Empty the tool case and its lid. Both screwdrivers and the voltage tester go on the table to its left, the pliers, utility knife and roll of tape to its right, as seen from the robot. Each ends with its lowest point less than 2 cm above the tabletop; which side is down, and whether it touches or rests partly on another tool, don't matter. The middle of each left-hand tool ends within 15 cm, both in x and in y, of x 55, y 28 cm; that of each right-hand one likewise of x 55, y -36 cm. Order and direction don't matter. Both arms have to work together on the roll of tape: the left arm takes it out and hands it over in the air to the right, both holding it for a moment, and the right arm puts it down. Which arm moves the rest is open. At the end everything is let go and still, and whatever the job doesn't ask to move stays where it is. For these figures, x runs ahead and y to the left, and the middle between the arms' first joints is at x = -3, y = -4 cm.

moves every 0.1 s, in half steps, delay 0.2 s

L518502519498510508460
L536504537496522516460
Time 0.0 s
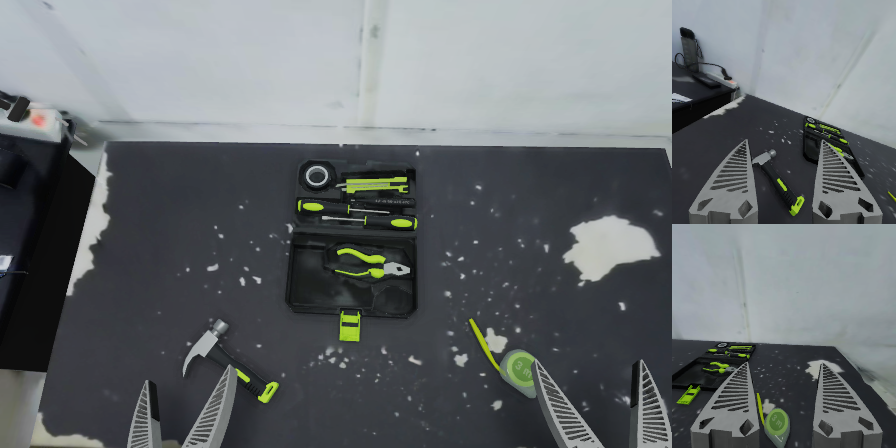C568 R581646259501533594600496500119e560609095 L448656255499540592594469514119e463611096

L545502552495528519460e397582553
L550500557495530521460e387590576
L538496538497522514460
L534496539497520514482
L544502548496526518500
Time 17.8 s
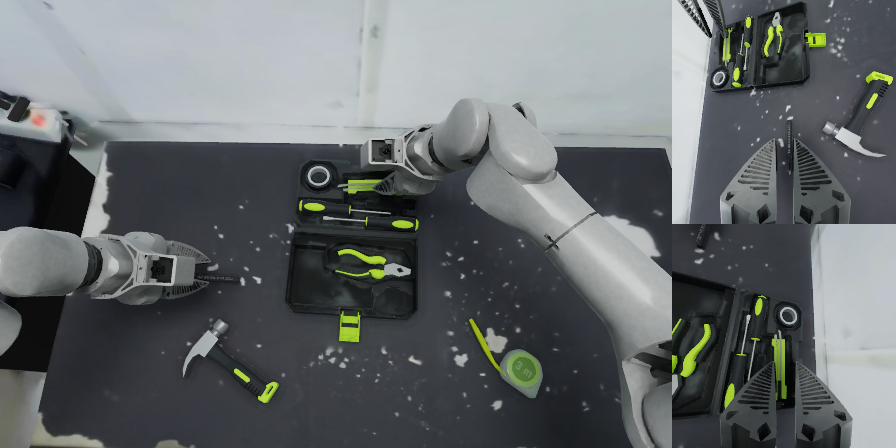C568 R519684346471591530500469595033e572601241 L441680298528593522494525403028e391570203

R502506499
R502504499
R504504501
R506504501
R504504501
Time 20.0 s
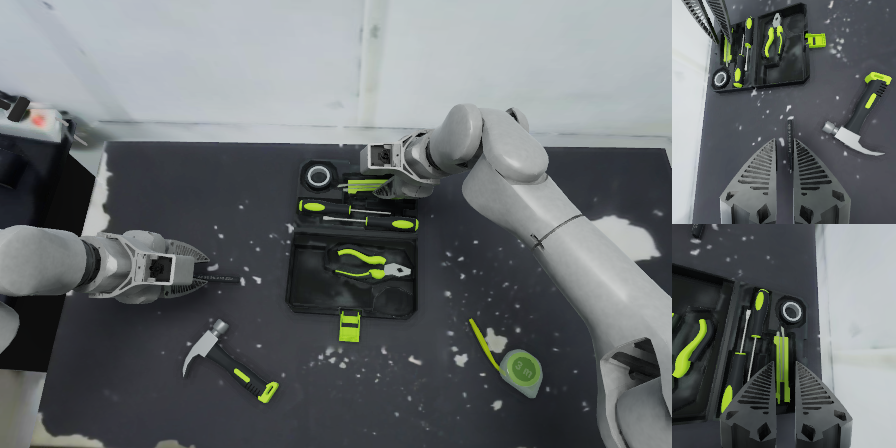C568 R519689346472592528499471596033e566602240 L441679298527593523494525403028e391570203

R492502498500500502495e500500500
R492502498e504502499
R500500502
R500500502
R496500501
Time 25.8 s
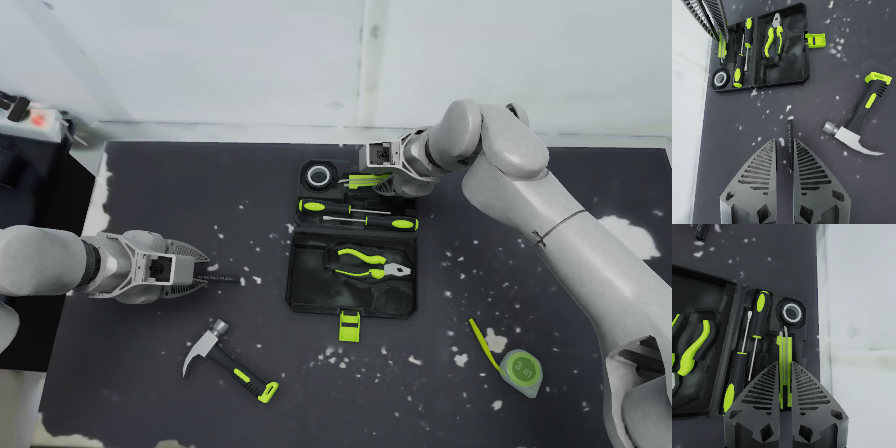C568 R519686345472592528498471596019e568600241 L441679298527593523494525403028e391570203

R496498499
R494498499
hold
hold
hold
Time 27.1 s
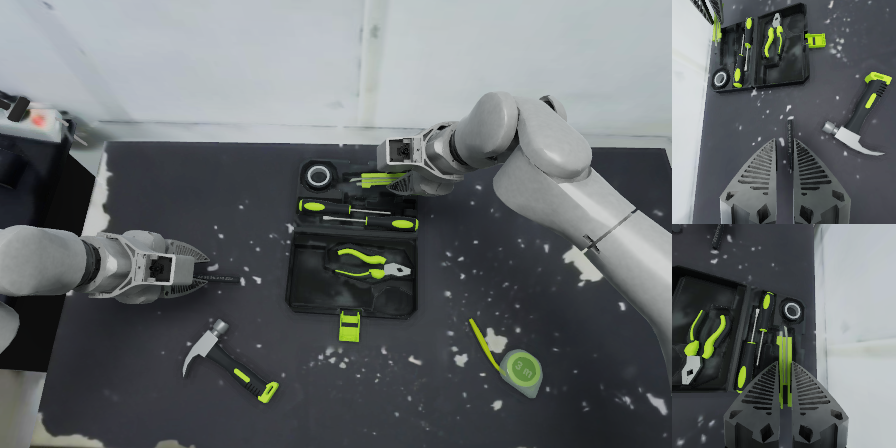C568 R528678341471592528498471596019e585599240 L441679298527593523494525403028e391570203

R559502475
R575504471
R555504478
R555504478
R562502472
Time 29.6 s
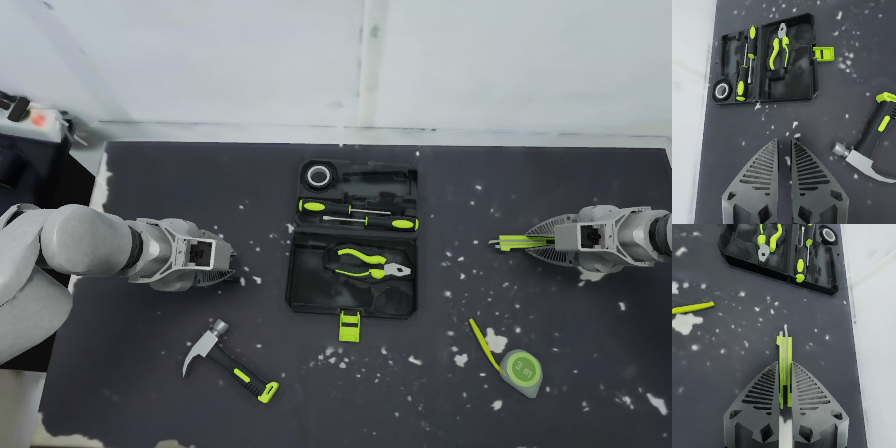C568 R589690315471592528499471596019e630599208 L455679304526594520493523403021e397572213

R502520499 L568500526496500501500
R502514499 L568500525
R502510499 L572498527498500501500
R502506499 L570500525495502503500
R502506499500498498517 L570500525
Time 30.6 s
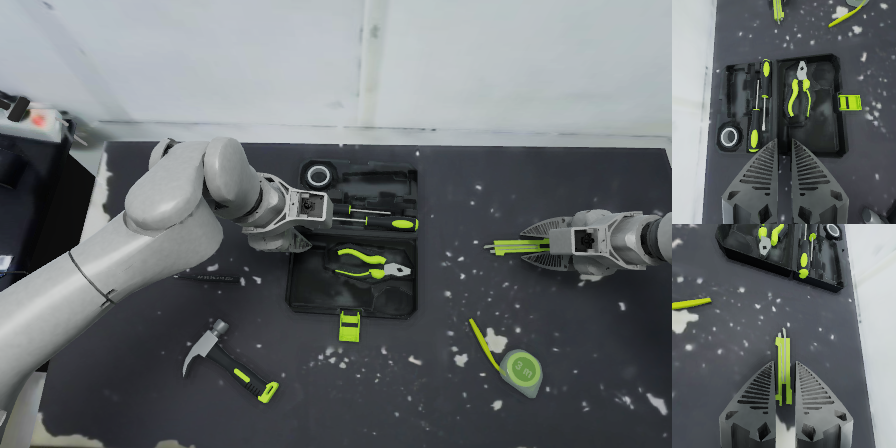C568 R589693315471592528499471596034e630601208 L489678316525596514492516402021e423573237

R505494497 L577498523496502501500
R505482497 L577500521
R506474501 L575498522496502501500
R507480504 L547500511e564484515
R505474505 L539508509e557486510
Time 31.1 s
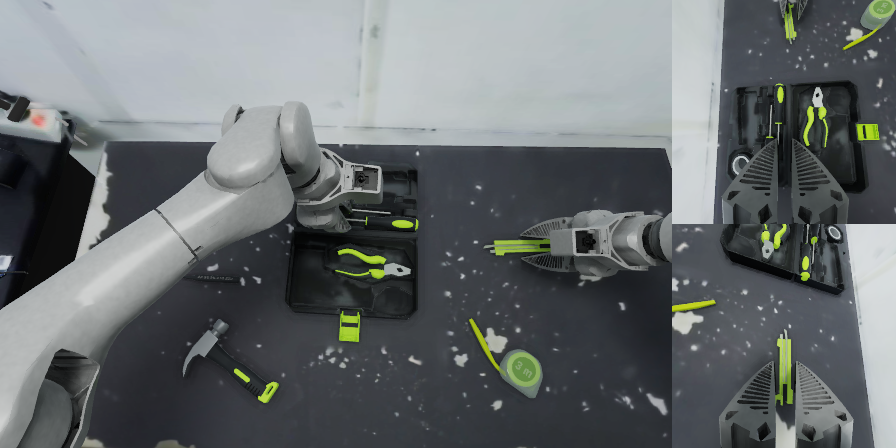C568 R589691314471592527498471596034e630600208 L506678323524597510493512401021e441571245

R505468503 L539508518
R503468505 L541510516498502500500
R503474503 L535512508
R503478503 L528514503
R503486503 L515510499
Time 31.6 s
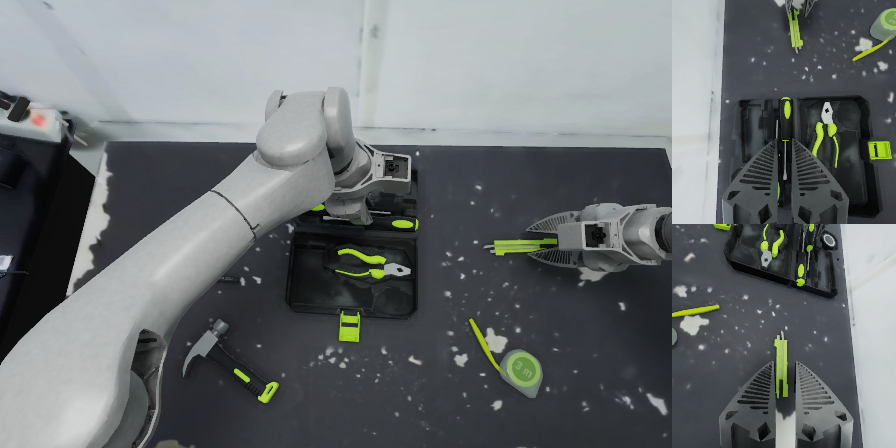C568 R589685314471592527497471596034e631598208 L515680326524597509492511401021e456570247

R501486502 L506514499
R501486502 L502518500e521500499
R501486502 L502518499e521498499
R501486502 L507506504
R501486502 L505506503
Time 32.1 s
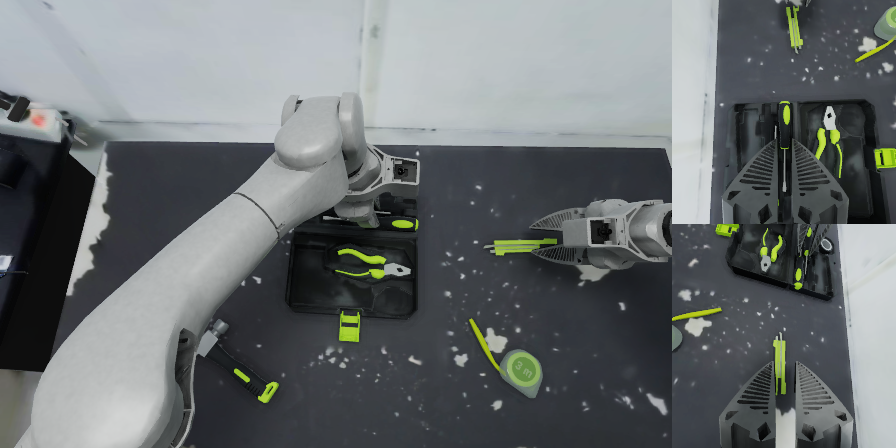C568 R589682314471592527497471596034e632597208 L517683326523597508492510401021e462571247

R503488503 L504510501
R503488503 L504514499
R501490502 L504510499
R501494502 L502506499
R501496502 L502504500
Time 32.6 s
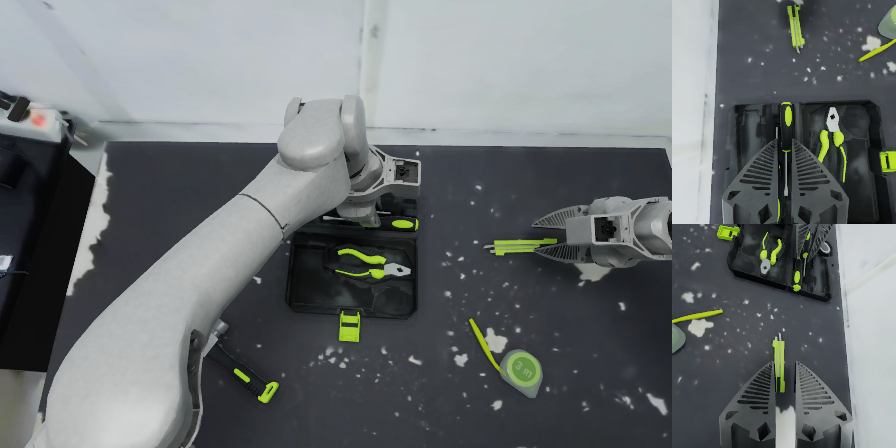C568 R589680314471592527498471596034e632596208 L518685327523597509492511401021e464572247

R501498502 L500504500
L500504498
R501498502 L500504498
R501498502 L498504500
R502498500 L498504501
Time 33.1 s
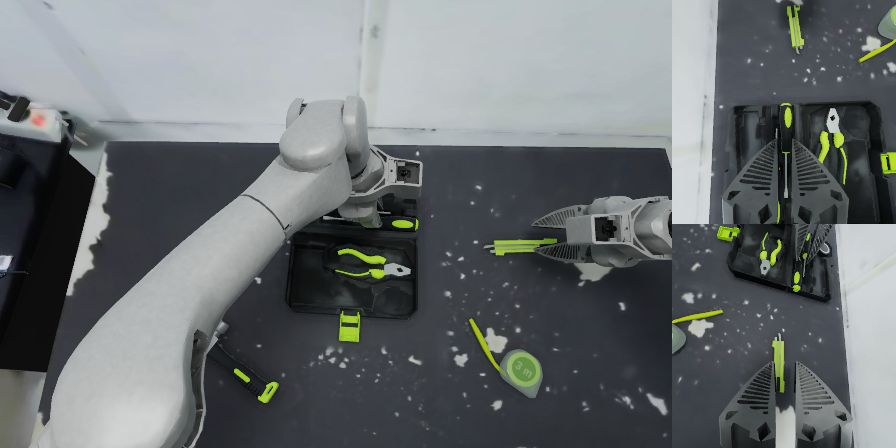C568 R589680314471592527497471596034e632596208 L518685327523597508491511401021e465572247

R502498500 L498504501
hold
L500504498
hold
hold
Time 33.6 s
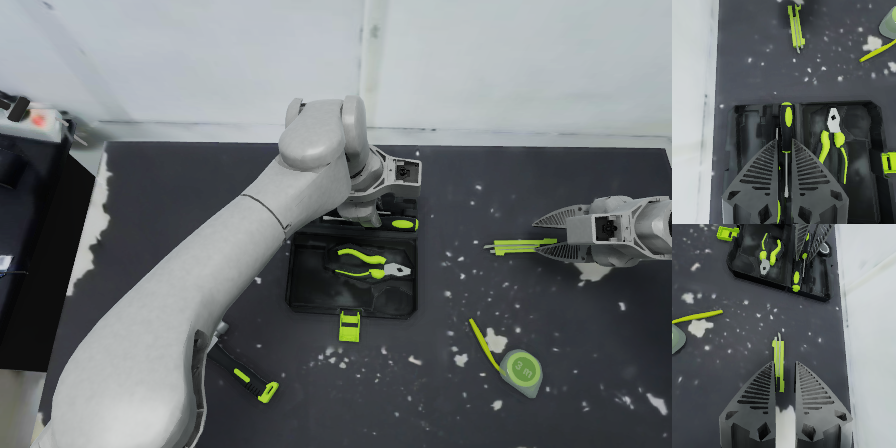C568 R589679314472592527498471596034e632596208 L518685327523597508492511401021e465572247

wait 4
L500506500
L500512500500498500500
L502516500
L502514499
L502512499
L500512500
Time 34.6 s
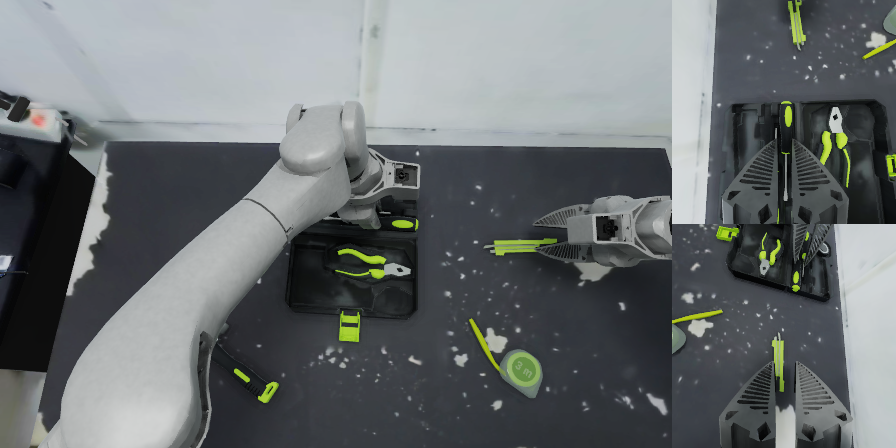C568 R589679314472592527498471596034e632596207 L518688327523597509492511401021e466573246

L500510500e519502498
L500508500e519500498
L502500500
L502504500e515504497
L502502500500500502495e515502497
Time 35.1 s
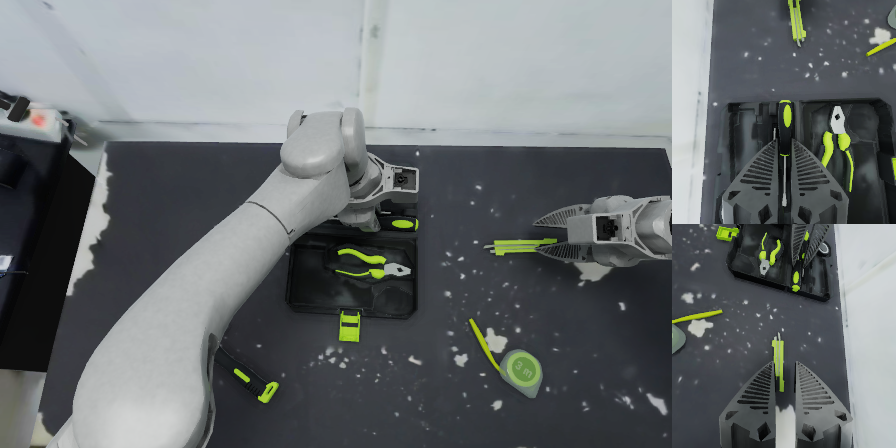C568 R589679314472592527498471596034e632596207 L518690327523597509493511401020e468574246

L502500500500500502495
L500500498500500500490
L500500498500500500495
L498500500500500500491
L498500500500500500495
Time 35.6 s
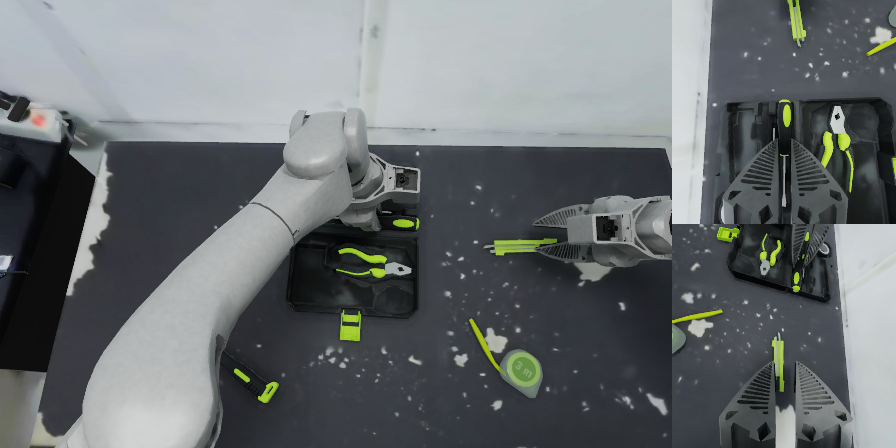C568 R589679314472592527498471596034e632596207 L518690327523597509492511401018e469574246

L498500500500500500495
L498496500498498501495e506498499
L498492500498498501505e506494499
L502488499
L504480499
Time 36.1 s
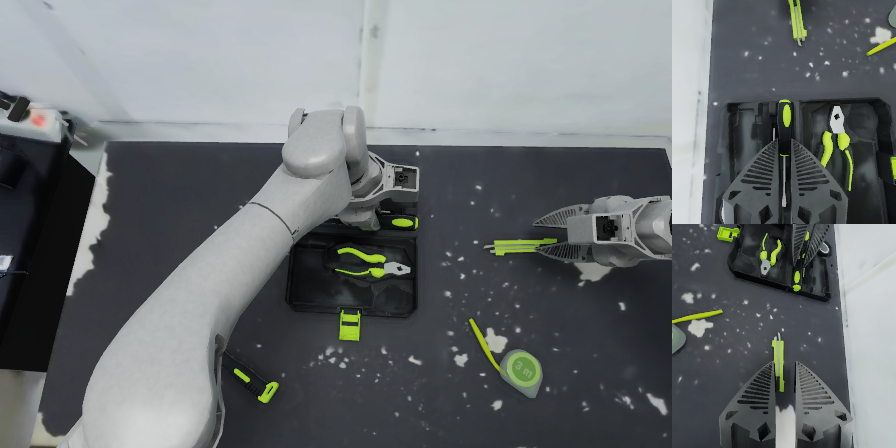C568 R589679314472592527498471596034e632596207 L517690327523597508493510401018e468574246

L502482500
L498484500
L498480500
L498482500
L498488500
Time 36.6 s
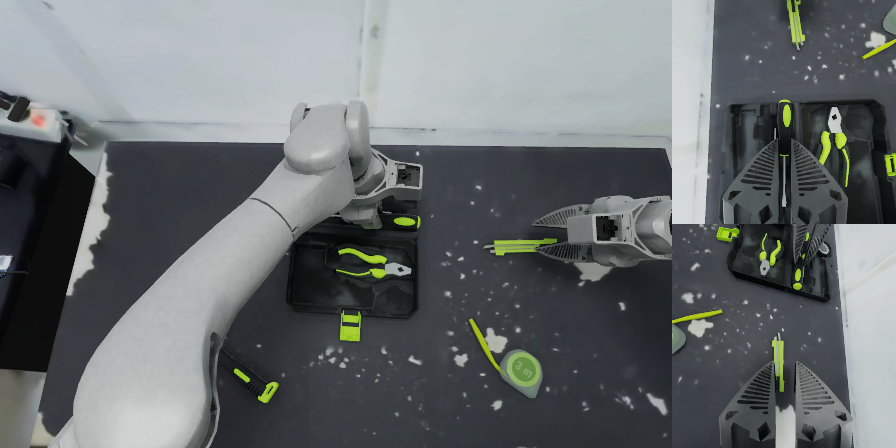C568 R589679314472592527498471596034e632596207 L518686327523597508492510401018e468573246

L498494500
L500496500
L500496500
L500496500
L500496500
L502496499
L502496499
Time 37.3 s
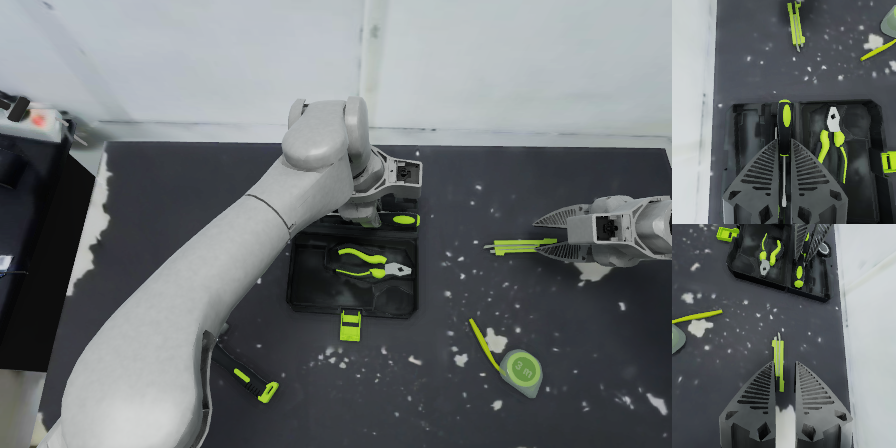C568 R589679314471592527498471596034e632596207 L517686327522597508492510401018e467572246

L502496499
L502496499
L502496499
L502496499
L504496499
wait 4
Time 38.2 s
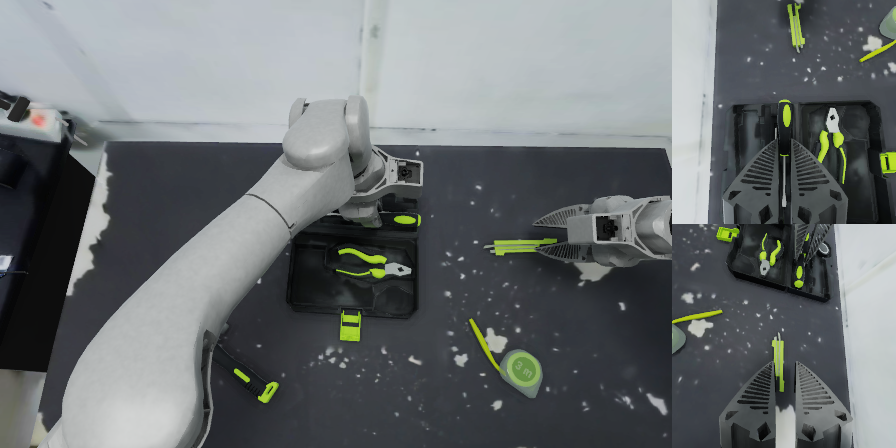C568 R589679314471592527498471596034e632596207 L518685327523597508492510401018e464571246

L494478499
L488456497
L460454497
L438464493
L433474494
L430486493
L424498490
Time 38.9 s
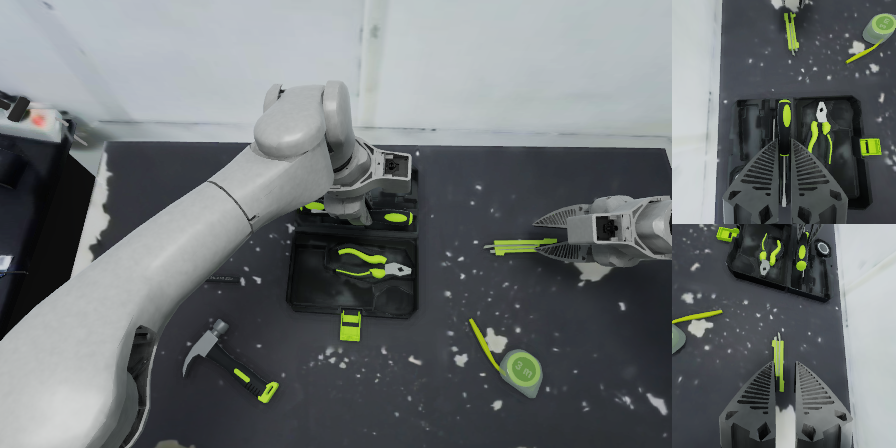C568 R589679314471592527498471596034e632596207 L510676324523597507492510401018e452566246

L418502491
L418502489
L423500488
L423500488e440482477
L422500490e444482476
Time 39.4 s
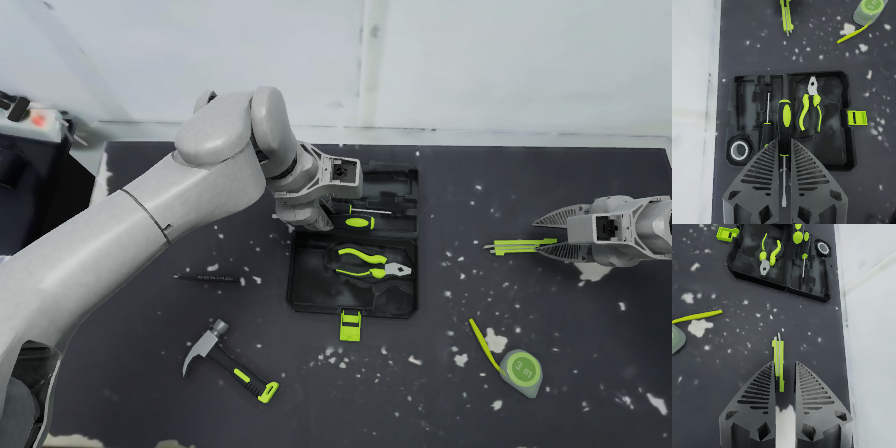C568 R589679314471592527498471596034e632596207 L492675320523597507493509401018e435563243

L426494492
L426498491
L423502488502498500500
L421502485
L421502487
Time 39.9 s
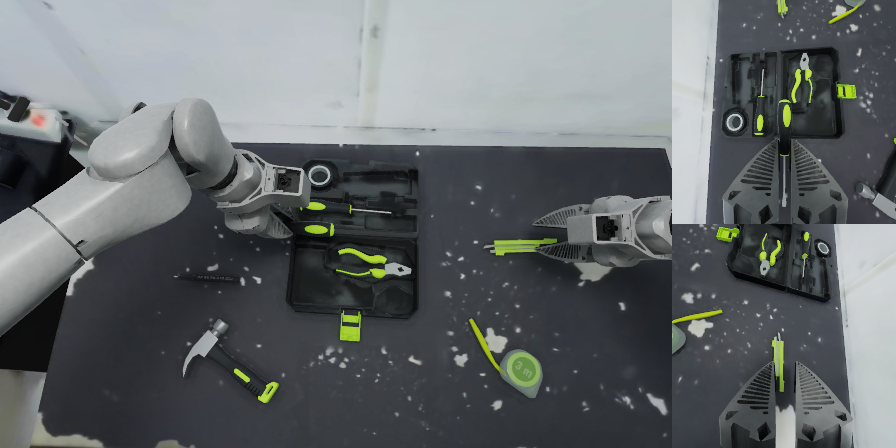C568 R589679314471592527498471596034e632596207 L474675317523597508494510401018e423561237

L421500487
L421502485
L421502485
L426514484
L428526485
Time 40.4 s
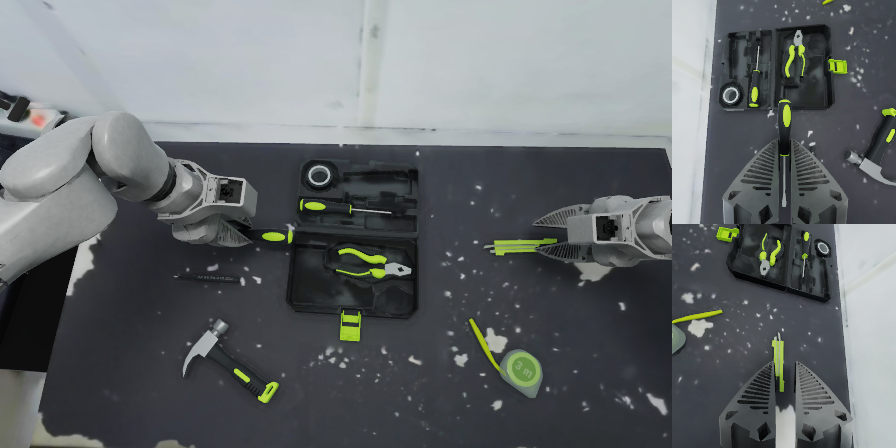C568 R589679314471592527498471596034e632596207 L455675313523597508494510401018e413561231

L444528486
Re502490500 L459542490
Re504488501 L466556494
R472490504498502500528 L475560492
R445492497494504499528 L487552495
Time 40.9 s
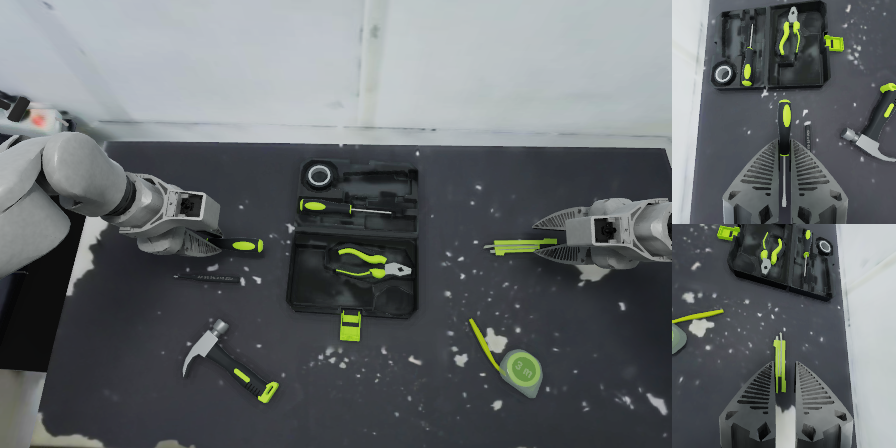C568 R590680314472592527498471596034e631595208 L444683311523597509494510401018e409563227

R427498489492504498515 L497536497
R423498488492504498500 L499524498
R423498488490504498500 L499518498
R423498488490504498500 L496514499e505494505
R423496488490504498500 L496508499e505492505
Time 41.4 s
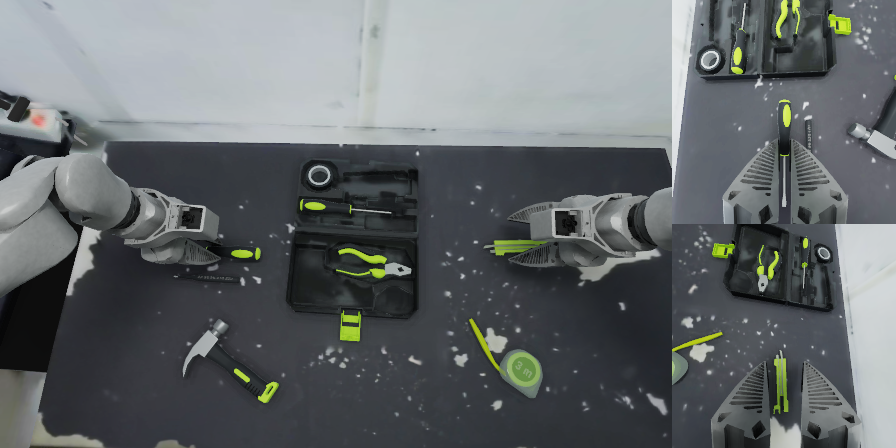C568 R574679312475594523503477597061e627595214 L443690311523597509495510401018e409567228

R421498487490504498500 L504494507
R448498492 L503498503
R447498491494502499500 L502502500500500498515
R437500489492506498500 L502502499500500498515
R423498488490504498500 L502502500502502500509
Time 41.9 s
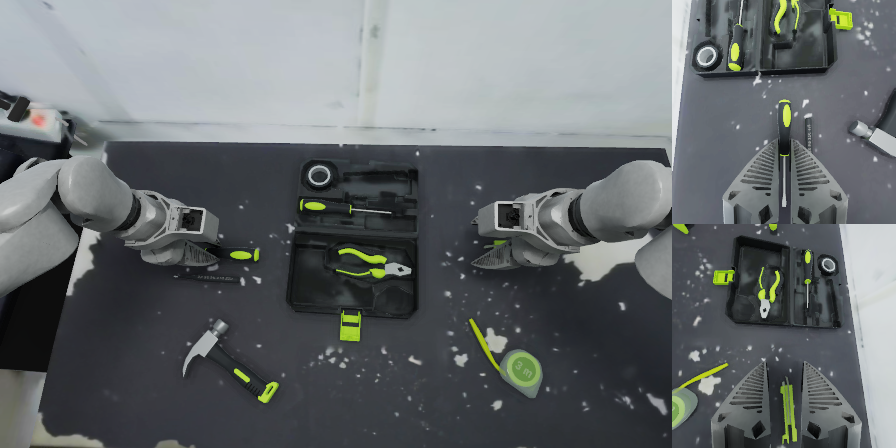C568 R559679310477596518506483598061e619596224 L442691311523597508495510401023e410566229

R451498490494502499500 L502504499
R448496492494502499500 L498504500
R436498491492506498500e454486536 L494504499
R423498488490504498500e443482542 L494504499
R452490501 L494504501
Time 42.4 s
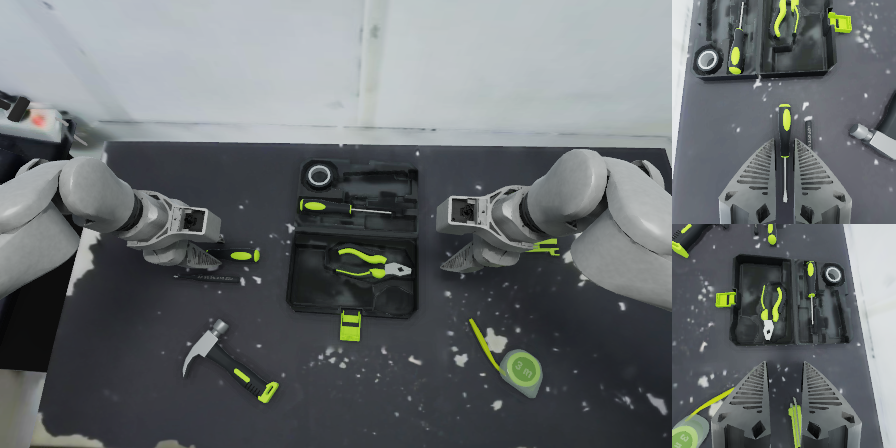C568 R544679307479597511511491599061e609596231 L443691311523597509494510401031e410566229

R451492499496502499500 L494492501e502488500
R438498491492506498500 L494480501
R425498486490506498500 L501468506
R449498490494502499500 L498482500
R459508492497502497500e461486517 L497478497
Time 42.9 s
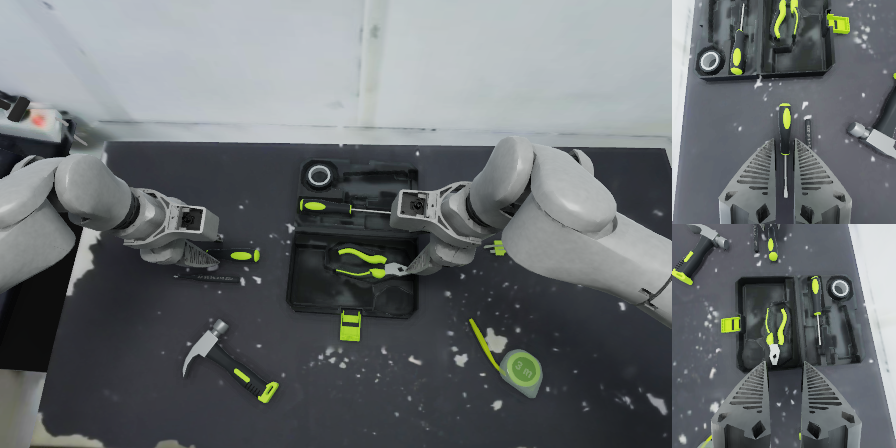C568 R529678306481598507515496599061e597594239 L442687311523597509493511401031e410564229

R461516493495504497500e457486516 L497472497
R461510501 L496472499
R467510498496502499500 L498478500
R475512494 L498482500
R485510492 L498490500
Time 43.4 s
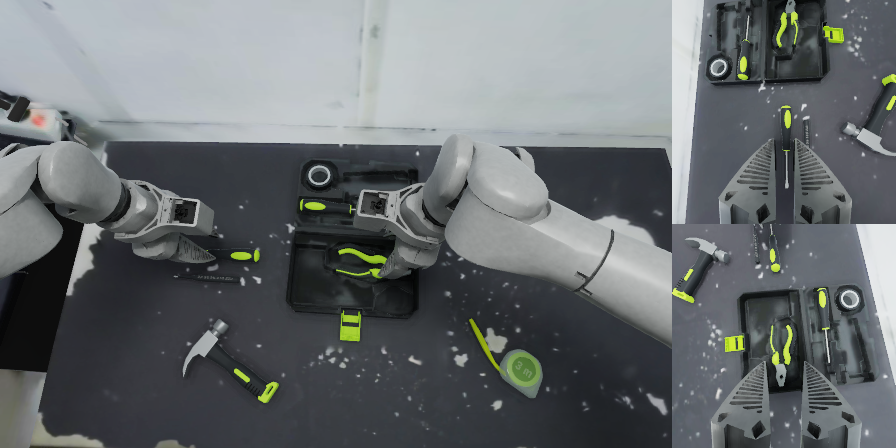C568 R519680305482598504518499598061e587593242 L442682311523597509494511401031e409561227

R494514492 L498490500
R497518495e493494502 L499490498
R497518497e495494503 L498490500e504486501
R496506507 L498492500e505484503
R495508503 L502486507
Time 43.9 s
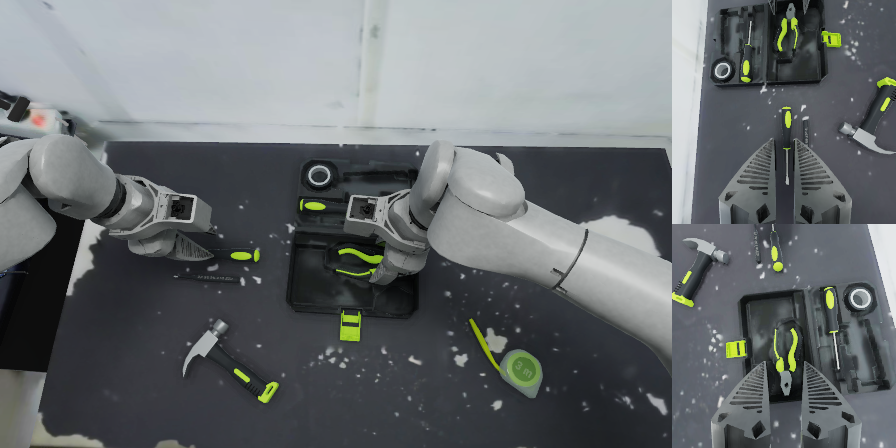C568 R518684304483598503518501598061e583594242 L442679310523597508494510401031e408559226

R496512499 L503488505
R497514497 L502494500
R497510497 L500498498
R498506500 L501500496
R498504500 L501502496
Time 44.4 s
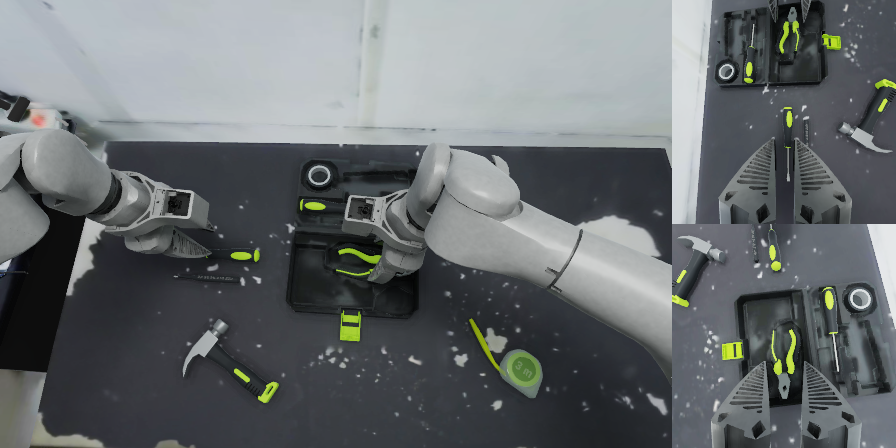C568 R517686304483598503518500598061e583594242 L442677311523597509494511401031e409557227

R500504500 L501502496
R500504498 L499502496
R500504498 L499502496
L501504496
L501504496
L499504496
L499502498
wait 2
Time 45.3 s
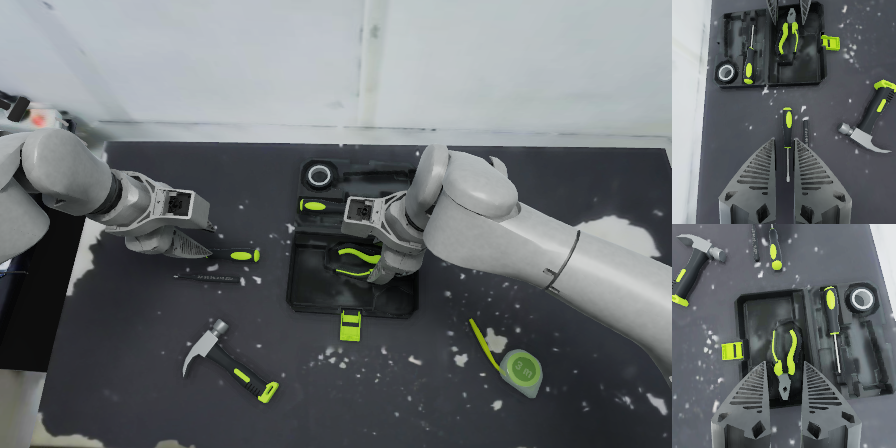C568 R517686304483598503518500598061e582594242 L442677311523597509494511401032e409557226

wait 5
R498504501
R497508503
R495510503500502498500
R498508501
R500508500
R501510502
R501510502
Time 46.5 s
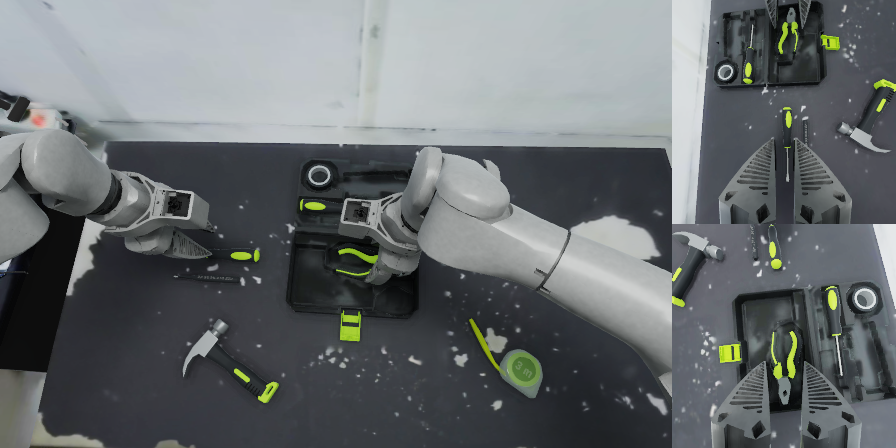C568 R516688304483598503518500598061e581595242 L442677311523597509494511401032e409557226

R501510502
R501510502
R501506502
R500506502
R500508502
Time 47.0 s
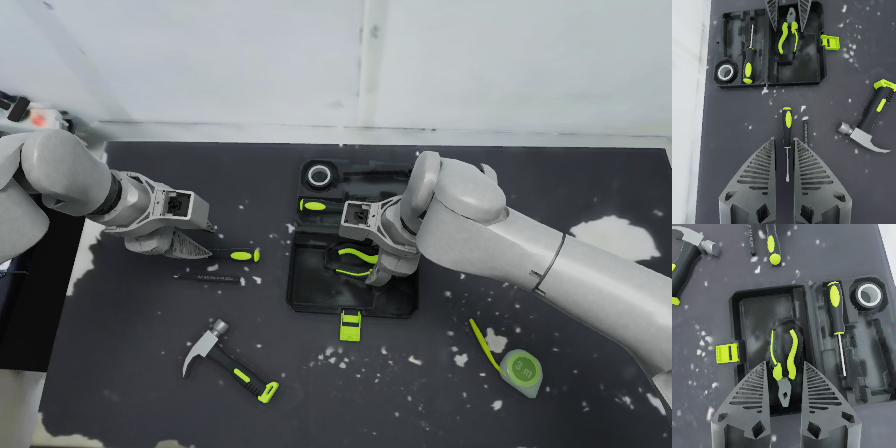C568 R516691304483599503519500598061e581596242 L442677311523597509494511401032e409557226

R500510502
R501508502e500494502
R501506502e501492502
R497496505
R495496503500500502495
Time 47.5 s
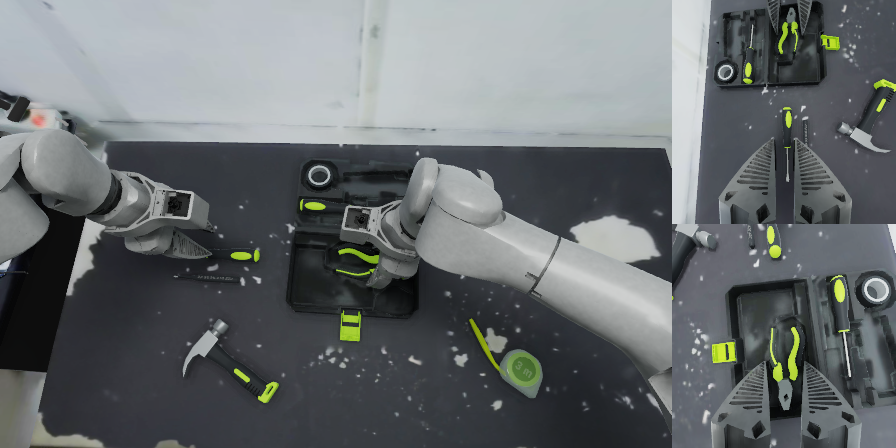C568 R517693304484599503519500598061e581597242 L442677311523597509494511401032e409557226

R496496501500500502495
R496496499500500500489
R497496497500500500489
R498496500500500500489
R499498498498502500489
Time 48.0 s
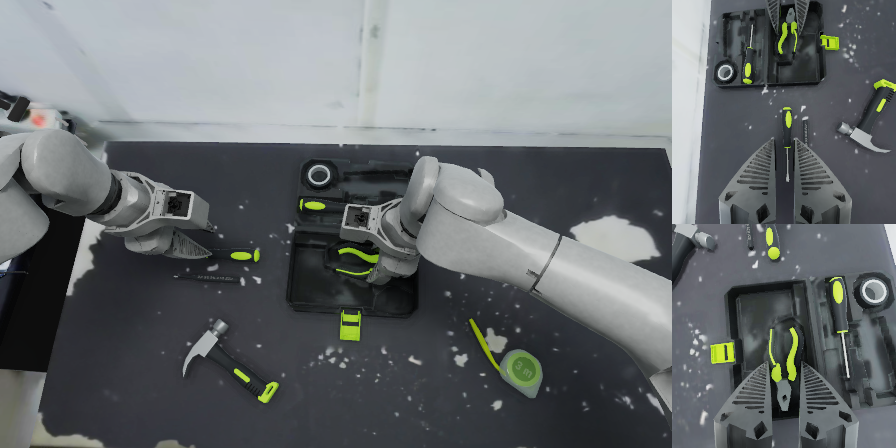C568 R516693305483599504518499598051e581597242 L442677311523597509494511401032e409557226

R500498500498502500495
R500496498500500500495
R500492498500500500495
R500490498500500500505
R500486500
